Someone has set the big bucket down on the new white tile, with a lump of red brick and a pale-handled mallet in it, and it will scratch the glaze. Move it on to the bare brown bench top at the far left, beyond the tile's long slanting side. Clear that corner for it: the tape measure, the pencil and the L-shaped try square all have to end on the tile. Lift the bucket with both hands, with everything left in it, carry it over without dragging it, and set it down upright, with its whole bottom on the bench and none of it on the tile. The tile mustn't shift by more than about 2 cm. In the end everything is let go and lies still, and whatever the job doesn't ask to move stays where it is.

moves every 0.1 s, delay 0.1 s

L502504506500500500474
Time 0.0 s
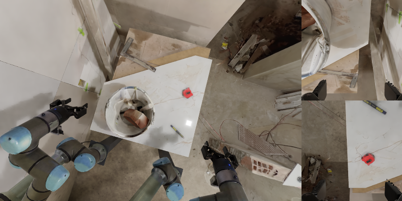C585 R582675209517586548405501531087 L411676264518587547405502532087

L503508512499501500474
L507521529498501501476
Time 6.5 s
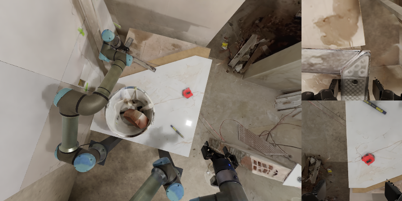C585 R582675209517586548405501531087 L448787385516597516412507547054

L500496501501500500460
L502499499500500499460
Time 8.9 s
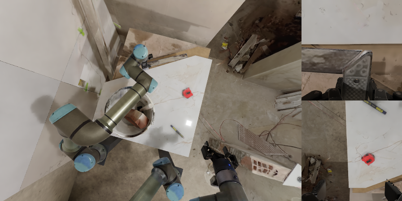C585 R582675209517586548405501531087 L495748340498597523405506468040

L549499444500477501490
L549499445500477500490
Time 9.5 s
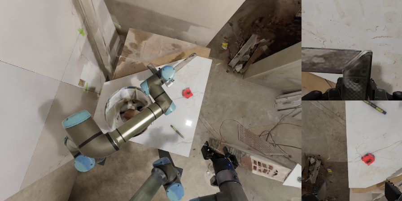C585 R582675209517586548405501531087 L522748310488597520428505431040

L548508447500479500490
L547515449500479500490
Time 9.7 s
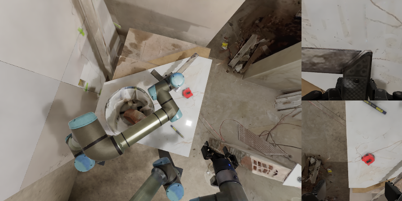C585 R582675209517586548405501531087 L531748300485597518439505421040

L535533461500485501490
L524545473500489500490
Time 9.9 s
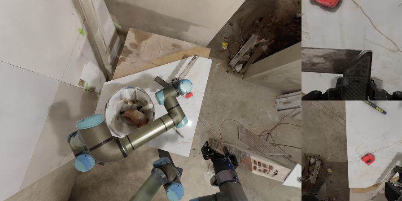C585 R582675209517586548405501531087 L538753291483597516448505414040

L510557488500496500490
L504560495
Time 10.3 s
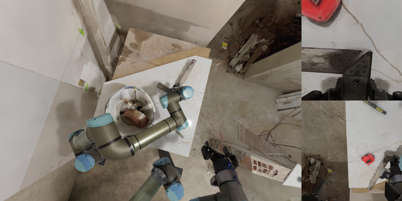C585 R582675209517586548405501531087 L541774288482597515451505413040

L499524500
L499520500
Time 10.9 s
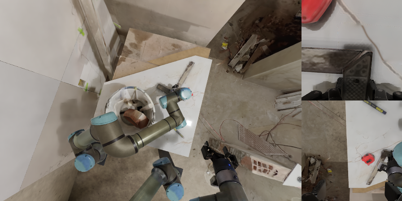C585 R582675209517586548405501531087 L541781288482597515451505413040

L500500500500500500519
L500500500500500500513
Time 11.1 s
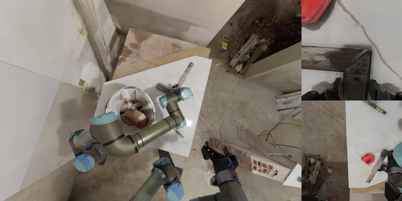C585 R582675209517586548405501531087 L541781288482597515451504413059

hold
hold
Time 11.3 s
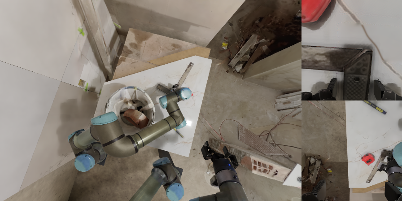C585 R582675209517586548405501531087 L541781288482597515451504413059

hold
hold
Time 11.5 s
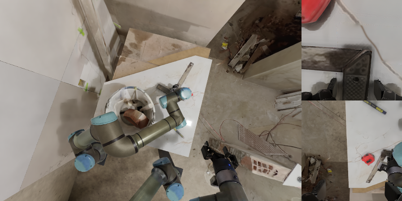C585 R582675209517586548405501531087 L541781288482597515451504413059

L500492500
L501486500
R495501499500501500462 L502466500501501500500
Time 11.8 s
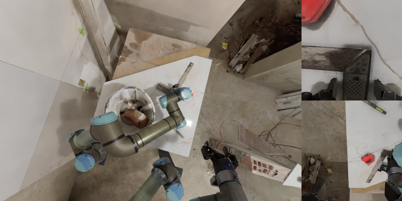C585 R582675209517586548405501531087 L541779288482597515451504413059

R490502499500502500462 L503452501501502500500
R475506498501506501465 L498436503502508499490
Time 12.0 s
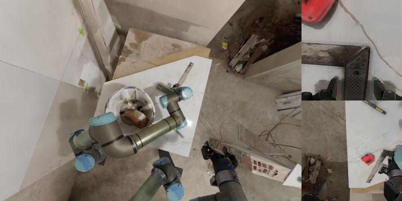C585 R581675208517586548405501532068 L541771288482597515451505413059

R464508497501509501482 L493431506503514498491
R449511495502512501500 L484429511505523497491
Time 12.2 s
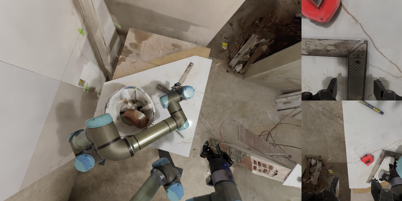C585 R575676208519586548407500537050 L540759289484597518444506417050

R443512494502513501500 L477431514506528498500
R438513493503515501500 L473433517507532497500
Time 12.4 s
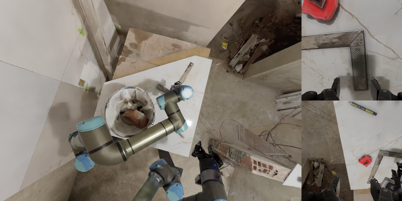C585 R564678207523585547410499544050 L537746292490597524431510429050

R438513493502515501500 L472434517508533497500
R437513494502515501500 L469436516508535496500
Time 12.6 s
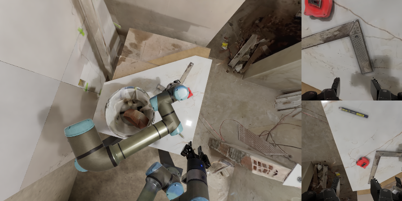C585 R553681206527585546415498553050 L532734295497595530418515445050

R438514494502515502500 L466437515508537497500
R437514494503516502500 L458442511509539497500
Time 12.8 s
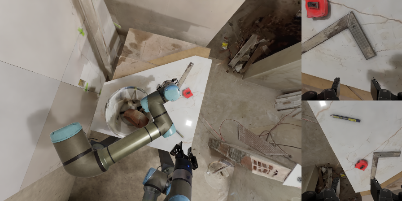C585 R542683205530584544421496561050 L526722298507594534408519466050

R437514494503515501500 L453446508509541496500
R437514494502515501500 L445457502510542496500
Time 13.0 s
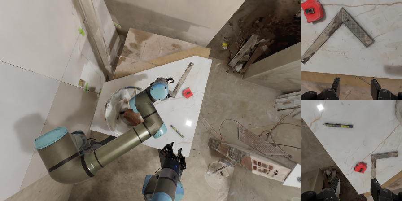C585 R530686203534584543427494568050 L517712300518591537403522492050

R438514494502515501500 L441464499509543496500
R438514495502515502500 L434477493510543496500
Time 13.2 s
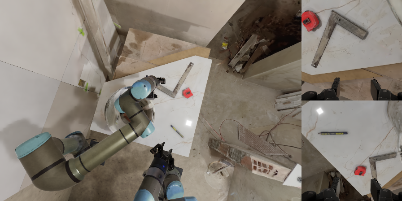C585 R519688202537584540434493575050 L507706300530589535405524520050

R437514496503515501500 L432483490509543496500
R438517500502515501500 L430494485510542496500
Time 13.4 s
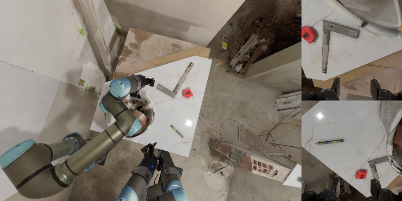C585 R507691202540584538442491581050 L494702298542586530415525547050

R438519504502515501500 L430498484510542496500
R441522511502515502500 L429502482509541496500
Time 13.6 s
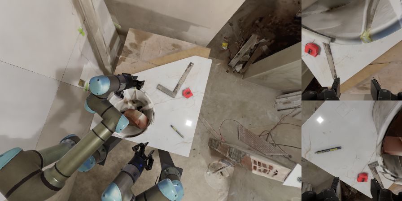C585 R496694202543583535450490586050 L482701295551583523432523569050

R443523514503515501500 L429501482509541496500
R452523517502513501500 L435502483508537497500
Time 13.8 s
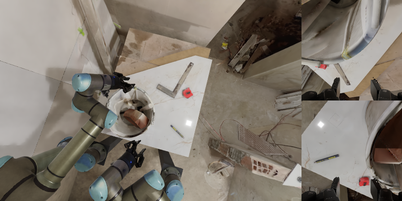C585 R486699205545583532459488590050 L469702292558580513453520586050

R458521516502510501500 L441502485507533497500
R472515513501507501500 L459501490505522498500
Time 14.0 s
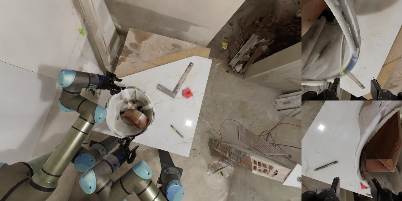C585 R478702208547583530465487593050 L457702289561579503473517595050

R481510508501505500500 L472500494504514498500
R493504504 L489501497501506499500
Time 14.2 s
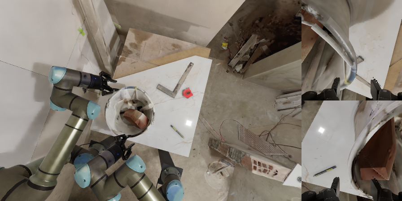C585 R474705210548583528469486594050 L452702288563578499483515598050

R497502501 L495500499
hold
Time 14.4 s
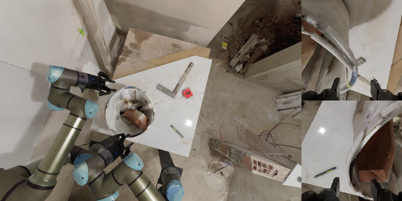C585 R473705210548583528469486594050 L450702288563578498486515598050

hold
hold
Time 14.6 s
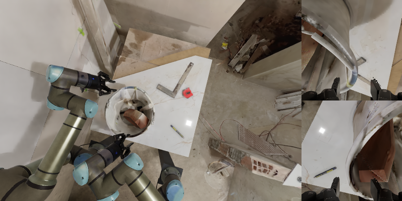C585 R473705210548583528469486594050 L450702288563578498486515598050

hold
R502505500 L505506499
R504510500499499500500 L510512497
R509519501 L517523496501501501500
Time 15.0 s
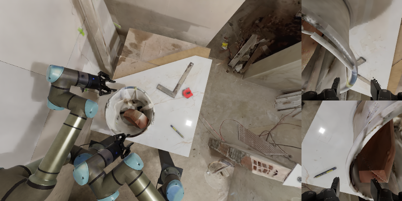C585 R474707210548583528469486594050 L452704288563578498486514598050

R512524503 L520528495
R513526505 L522530496
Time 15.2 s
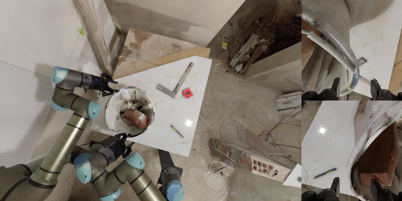C585 R476711211548583528468487594050 L455708287562578498486513598050

R513523506 L521527497
R513521507 L520526499
